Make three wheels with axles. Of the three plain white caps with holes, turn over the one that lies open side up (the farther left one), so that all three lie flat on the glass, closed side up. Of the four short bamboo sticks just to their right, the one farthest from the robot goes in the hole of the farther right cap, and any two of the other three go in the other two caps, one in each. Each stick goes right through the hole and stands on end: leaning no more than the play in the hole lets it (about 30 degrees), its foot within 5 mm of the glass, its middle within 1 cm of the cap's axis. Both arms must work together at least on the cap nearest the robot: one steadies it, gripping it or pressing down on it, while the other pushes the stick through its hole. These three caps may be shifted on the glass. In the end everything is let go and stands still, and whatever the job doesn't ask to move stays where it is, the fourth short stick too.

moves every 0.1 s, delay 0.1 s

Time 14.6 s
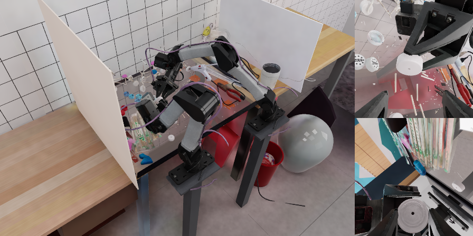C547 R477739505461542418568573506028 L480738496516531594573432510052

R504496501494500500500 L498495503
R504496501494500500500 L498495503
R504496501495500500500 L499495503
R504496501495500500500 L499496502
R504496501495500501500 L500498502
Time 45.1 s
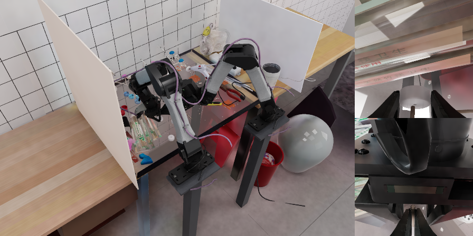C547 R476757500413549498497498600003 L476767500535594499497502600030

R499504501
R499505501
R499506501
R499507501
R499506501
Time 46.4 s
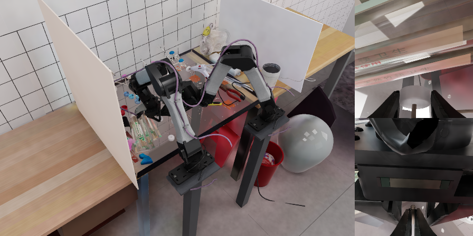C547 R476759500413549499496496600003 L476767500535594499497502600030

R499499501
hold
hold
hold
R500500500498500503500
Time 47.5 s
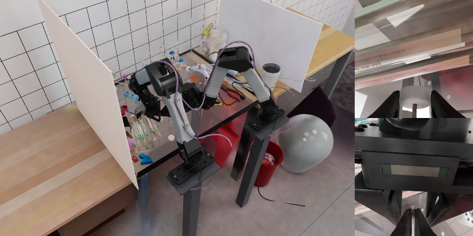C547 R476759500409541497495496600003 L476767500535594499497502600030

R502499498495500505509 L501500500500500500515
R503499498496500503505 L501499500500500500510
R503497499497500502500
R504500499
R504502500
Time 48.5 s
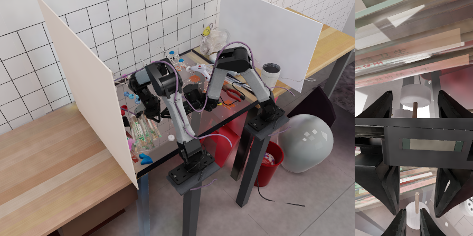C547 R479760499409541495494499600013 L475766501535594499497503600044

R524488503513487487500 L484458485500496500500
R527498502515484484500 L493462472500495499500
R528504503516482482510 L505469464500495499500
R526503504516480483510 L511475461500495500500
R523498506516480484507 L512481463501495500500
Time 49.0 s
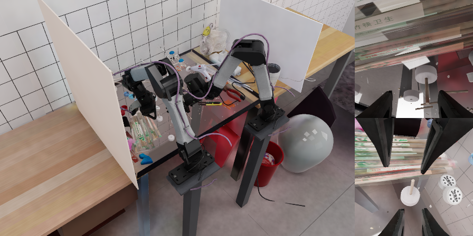C547 R486754502416554490479485597019 L472756495535594501491503600044

R523496506516479485500 L510484465502495501500
R524496506516479485500 L507485468503494502500
R526497505516479484500 L506486470504494503500
R527498506516479483500 L506486471504494503500
R527496506516479484500 L506487471504495503500
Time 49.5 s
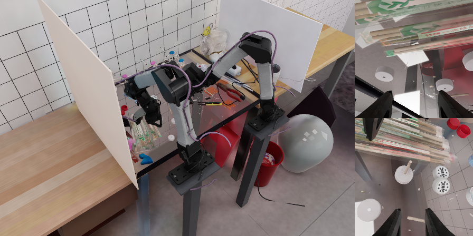C547 R491752507429569486455471585022 L478753479536593502484505599044

R527495507516479484500 L502489481503496503500
R529495508516479484500 L498491491503498503500
R529494509516480484500 L496492499503500502500
R529494511517481483500 L496493499
R523496510517481483500 L497493499
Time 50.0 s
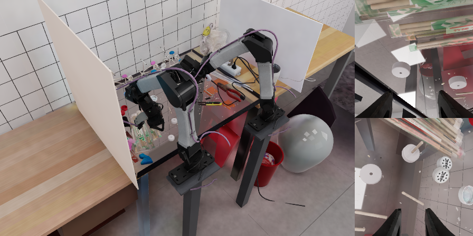C547 R495749511444581486432464564022 L480752474535594504480503598044

R516499509518481483500 L497493499
R510507503517482482500 L497493499
R508516498517482479500 L497493499
R507520491517482478500 L497493499
R505518489517482479500 L497493499
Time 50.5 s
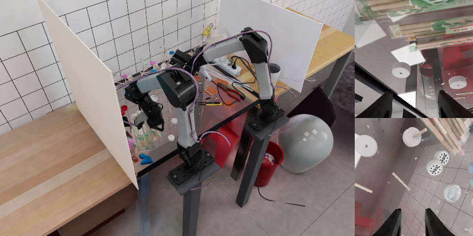C547 R493746515457590495416462539022 L479752473535594504480503598044

R505515491518482480500 L499495500
R505514494518483480500 L500497500
R508514496519483480500 L501498500
R511515498519483480500 L501498500
R516515500519483480500 L501498500
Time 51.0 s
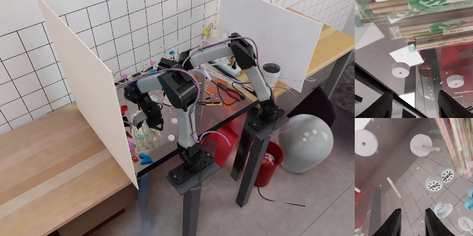C547 R486750511471595507405470511022 L479751473533594506480501598044

R518515502519483480500 L501498500
R519514504519483480500 L501498500
R519513504520482480500 L501498500
R519515505517485482500 L501498500
R519516504514489484500 L501498500
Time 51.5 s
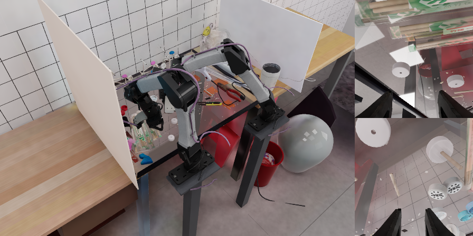C547 R485754510482596522402485485022 L479751473534594506480501598044

R519515505510493487500
R517513505507496490500
R515511503505497492500
R515513502503498492500
R515517501503499492500
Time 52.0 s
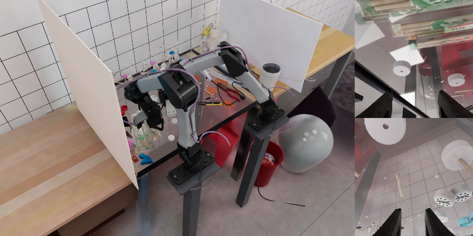C547 R486757511486595529403492477022 L479750473534594506480501598044

R517520500502499492500
R518518500502499492500
R517514500502499492500
R515510500502500492500
R515510500502500492500
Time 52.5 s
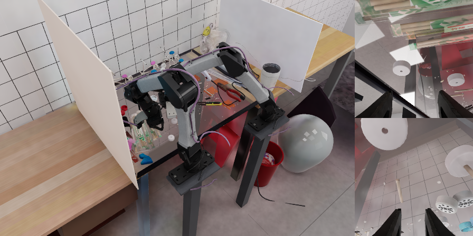C547 R486759512486595529403493477022 L479750473534594506480501598044

R516509500502500492500
R515507500502500493500
R515505500502500493500
R515505500502500493500
R515505500502500493500
R515505500502500493500
R515505500502500493500
R514505500502500494500
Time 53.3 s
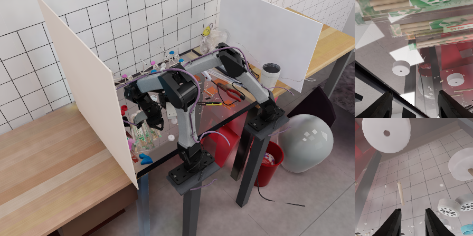C547 R487760512487595529403494477022 L479750473534594506480501598044

R512505499501500495500
R509505500501500496500
R507504500501500497500
R507504500
R506504500
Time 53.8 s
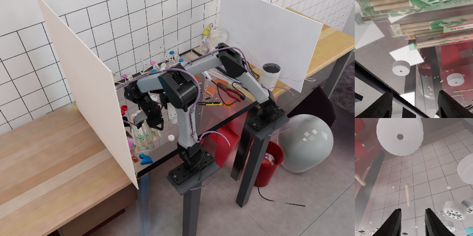C547 R489761512490595531403497476022 L479750473534594506480501598044

R506504500
R506504500
R505503500
R506503500
R505503500
R505504500
R505503500
R505503500
R505503500
R506506500
R506509501500501498500
R505510501
R503510501
R502511501500502500500
R501511501
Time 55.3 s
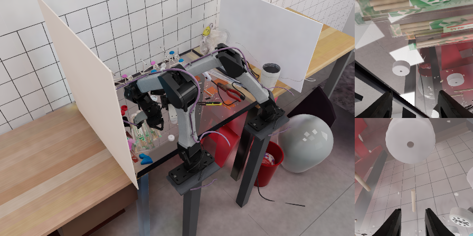C547 R490763512492595531403500476022 L479750473534594506480501598044

R500511501
R500511502
R500511502
R500511501
R499510501
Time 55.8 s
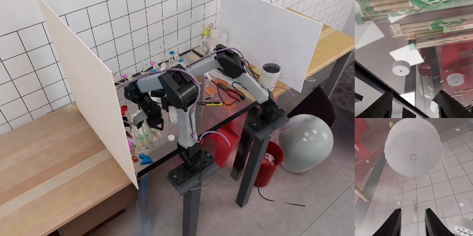C547 R491766512493595531403500476022 L479750473534594506480501598044

R500510501
R500510502
R500510502
R500511502
R500512501
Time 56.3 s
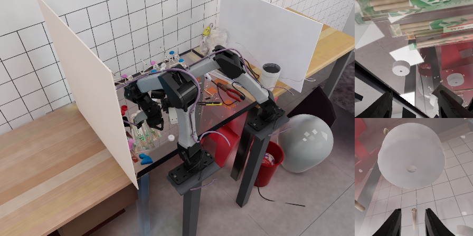C547 R490768512492595531403500476022 L479750473534594506480501598044

R500500500500500500500
R500500500
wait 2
R500500500500500500495
R500500500500500500495
R500500500500500500492
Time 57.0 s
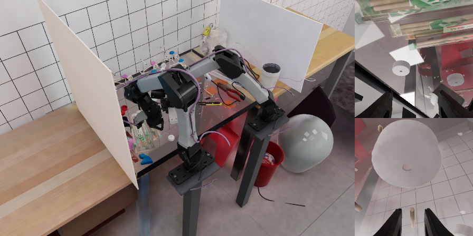C547 R490768512491595531403499476020 L479750473534594506480501598044

R500500500500500500492
R500500500500500500493
R500501500500500500495
R500500500500500500495
R500500500500500500495
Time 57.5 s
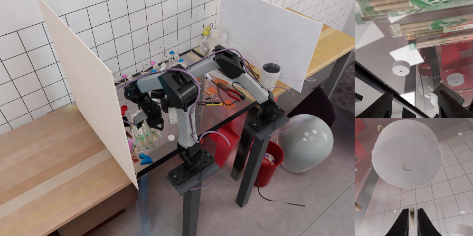C547 R490768512491595531403499476006 L479750473534594506480501598044

hold
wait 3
R500492500500500500506
R500483500
R500478500495505503500
R498473499491509506500
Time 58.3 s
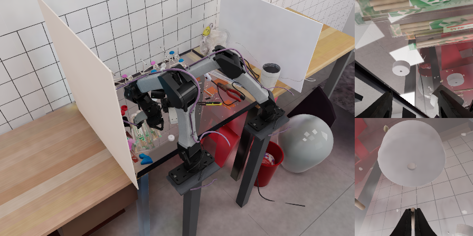C547 R491767512493595531403500476003 L479750473534594506480501598044

R498471499486514510500
R497465497483517514500
R498463497481519516500
R502467494480520516500
R504473490480519515500
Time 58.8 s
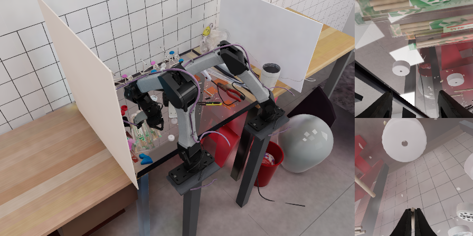C547 R492761512489597520401491492003 L479750473534594506480501598044

R504477488479519515500
R504478488479520516500
R503477489479520518500
R501475489479520518500
R499474489479520519500
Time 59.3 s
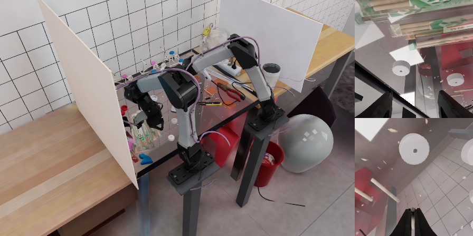C547 R499758509481598503403481517003 L479750473534594506480501598044

R497474489479520519500
R497475489479520519500
R497474489479520519500
R497473489479520520500
R497472489479520520500
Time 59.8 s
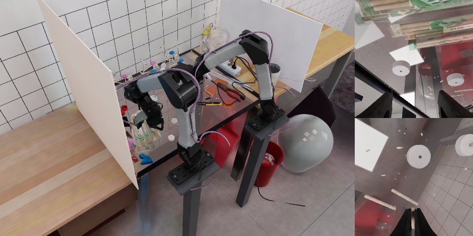C547 R505755505468594490414475544003 L479750473534594506480501598044

R496471490479519520500
R495471491479519520500 L491489505500500500513
R495471492479519520500 L482478510500500500513
R492473493484514517500 L484480509499500500507
R492472493484514518500 L503492510497500498500
